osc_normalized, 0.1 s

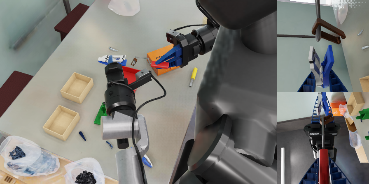R 241 -150 259, 61 79 -7, -14 2 -99, 16. L 406 -124 235, 52 -85 -9, -13 2 -99, 19. Camera 85 414 937, 22 -53 -82, -92 -38 0

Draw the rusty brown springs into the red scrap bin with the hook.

[-0.007, -0.007, 0.000, 0.000, 0.000, 0.000, 1.00, 0.000, 0.000, 0.000, 0.000, 0.000, 0.000, 1.00]
